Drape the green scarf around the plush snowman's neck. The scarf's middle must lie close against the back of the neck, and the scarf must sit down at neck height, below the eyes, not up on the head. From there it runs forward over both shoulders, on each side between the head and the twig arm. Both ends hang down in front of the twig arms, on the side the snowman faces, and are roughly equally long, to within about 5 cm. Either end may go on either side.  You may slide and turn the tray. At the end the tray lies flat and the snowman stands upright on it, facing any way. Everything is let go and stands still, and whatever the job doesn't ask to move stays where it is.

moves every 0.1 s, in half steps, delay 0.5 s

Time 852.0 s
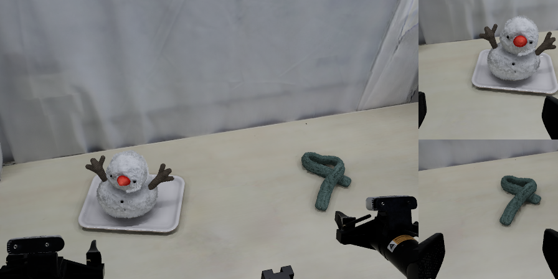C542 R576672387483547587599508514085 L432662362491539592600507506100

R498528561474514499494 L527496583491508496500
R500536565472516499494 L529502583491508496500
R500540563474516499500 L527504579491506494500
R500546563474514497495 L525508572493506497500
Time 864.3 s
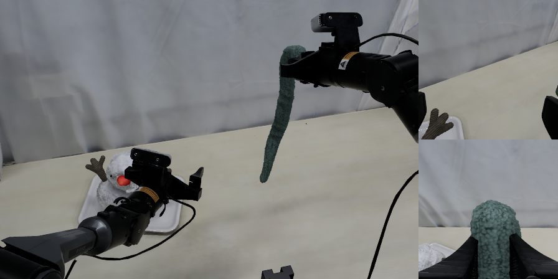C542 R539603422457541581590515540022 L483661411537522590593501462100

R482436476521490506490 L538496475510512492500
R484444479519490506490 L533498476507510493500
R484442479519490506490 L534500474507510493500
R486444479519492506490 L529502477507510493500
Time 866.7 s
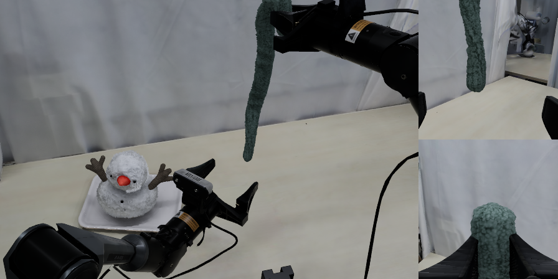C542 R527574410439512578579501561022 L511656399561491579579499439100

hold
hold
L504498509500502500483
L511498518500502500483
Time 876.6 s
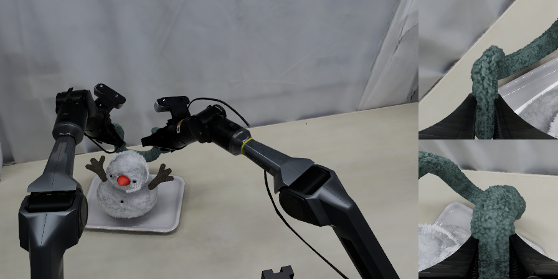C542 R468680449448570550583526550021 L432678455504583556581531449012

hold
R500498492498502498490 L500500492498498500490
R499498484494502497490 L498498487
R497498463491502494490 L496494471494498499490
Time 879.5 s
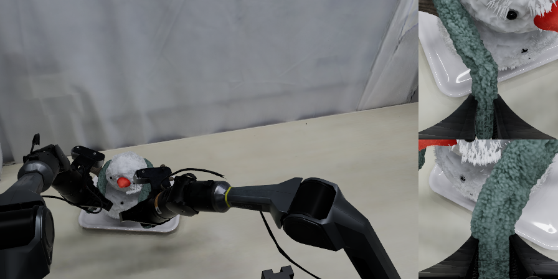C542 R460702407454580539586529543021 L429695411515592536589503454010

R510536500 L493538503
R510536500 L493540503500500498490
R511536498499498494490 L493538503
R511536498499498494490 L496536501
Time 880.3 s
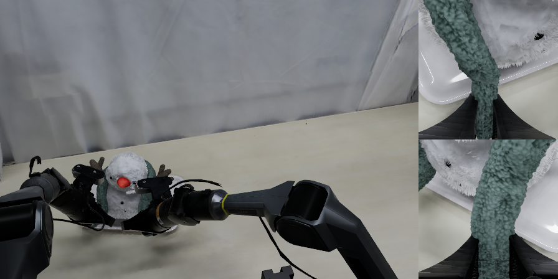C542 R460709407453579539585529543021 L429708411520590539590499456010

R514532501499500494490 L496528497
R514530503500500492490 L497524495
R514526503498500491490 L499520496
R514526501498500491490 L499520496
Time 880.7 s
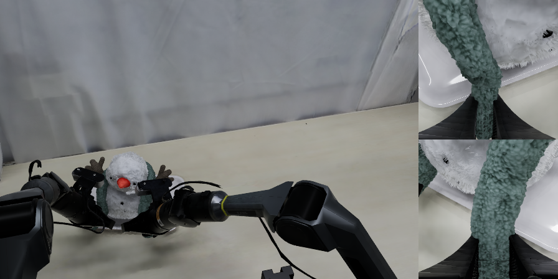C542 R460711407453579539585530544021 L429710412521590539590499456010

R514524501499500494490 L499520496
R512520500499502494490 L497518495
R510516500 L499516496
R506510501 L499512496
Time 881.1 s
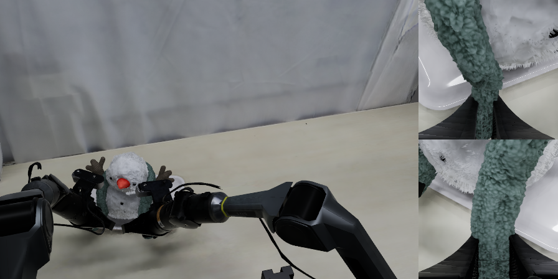C542 R460711407452579539585530544021 L429711412521589540590499456009

R504506501 L501508496
L501506496
L501504496
hold
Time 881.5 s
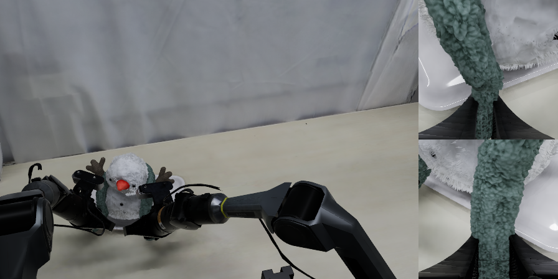C542 R461714407454580539585528544021 L429712412521590539590499456009

hold
hold
hold
hold
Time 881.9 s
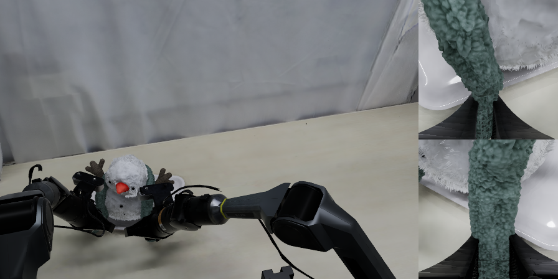C542 R462715407455581538586527543021 L429714412521590539590498456009

R500498500500500500535 L500498500500498500540
R500498500500500500535 L500498500500498500540
R500498500500500500527 L500498502500498500537
R500498500500500502508 L498490508502500500518
L498490508502500500505
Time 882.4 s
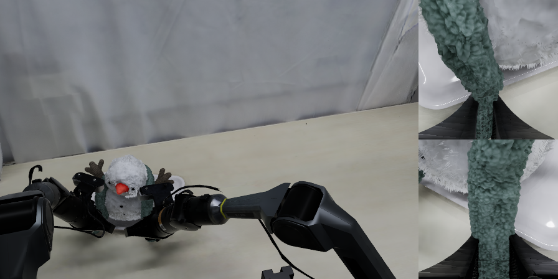C542 R462715407455581538586527544021 L429714411521590539590498456009

L498490508
R498496500 L498490508
R498496502 L498490508
R501488496500500502491 L496484501502500500492
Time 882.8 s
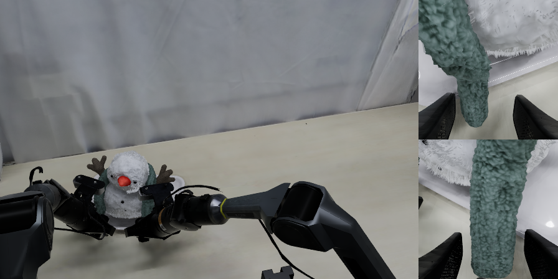C542 R462715407455581538586527543054 L429715410521590537590497456054

R507480493500500502491 L495476495502500500492
R521462484500500500504 L491458484502500500504
R533444478500500502508 L485442473502500500507
R554434474502502502505 L477436459500500500505
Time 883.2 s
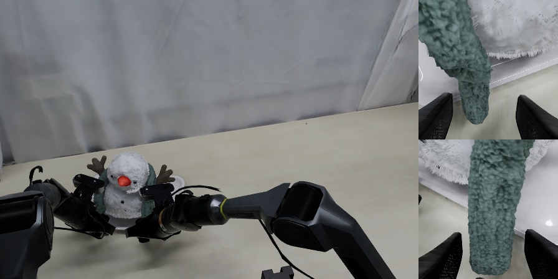C542 R462715407456581538586527543054 L429715411521590538590498456054

R570430473 L475438450
R577440480500504500500 L475450448
R578446489 L475460450
R564458494 L480474457
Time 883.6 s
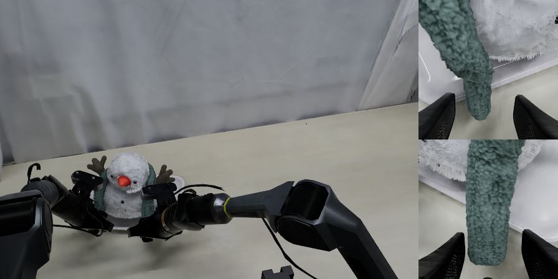C542 R464713406456581538586527543051 L428711411520590539590499456052

R566462495502502500500 L482476458
R564464494 L483478460
R560466493502502502500 L483478462
R538474495 L489486471
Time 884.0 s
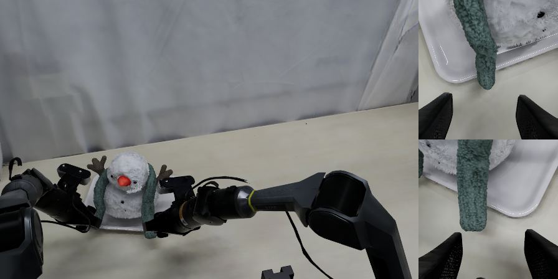C542 R476702402456581539587527541054 L424700406520589540590500456054

R529478496 L493488474
R527480495502500502500 L495490475
R529480498 L493490474
R525482499 L494492476
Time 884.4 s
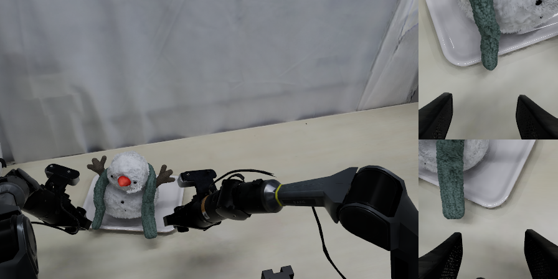C542 R487696401457581540588527540054 L420696401520590540590499457054

R521484498500500500500 L496494479
R515486497 L498496481
R515488497 L498496481
R519490498 L498496481
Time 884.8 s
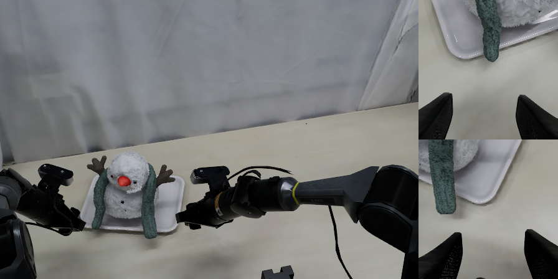C542 R493693400457581540588527539054 L418693398520590540590499457054

R521492498500502498500 L498496481
R517494497 L499496484
R511496498 L501500486
R506498499 L503500486
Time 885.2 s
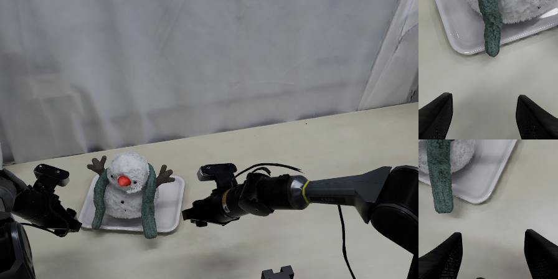C542 R496691400456580541588528539054 L417692397520590540590499457054

R506498499 L502502488
R506498499 L502502488
R506498499 L502502488
R504498501 L504502491
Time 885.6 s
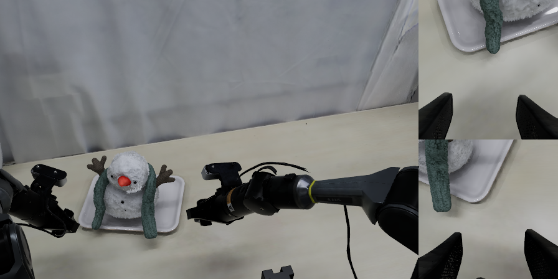C542 R498690400457580541588528538054 L416691396520590540590499457054

L503500494
hold
hold
hold
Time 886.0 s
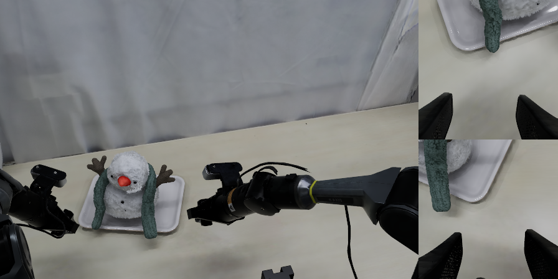C542 R499690399457580541588528538054 L416691395520590539590499457054

hold
hold
hold
hold
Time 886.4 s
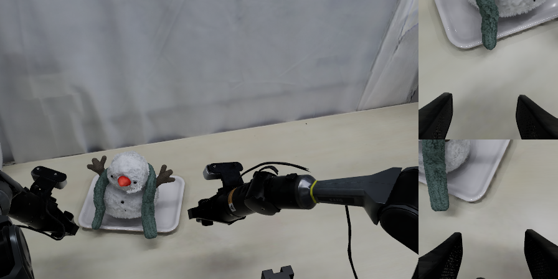C542 R499690399457581541588527538054 L417691394520590539590499456054

hold
hold
hold
hold
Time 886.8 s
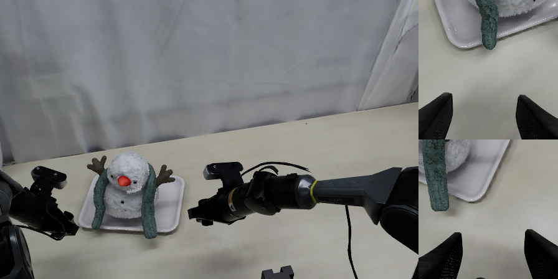C542 R499690399457581541588527538054 L417691394520590539590498456054

hold
hold
hold
hold
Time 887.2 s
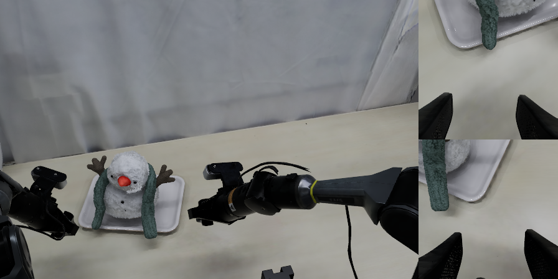C542 R499690399457581541588527538054 L417691394520590539590498456054

done
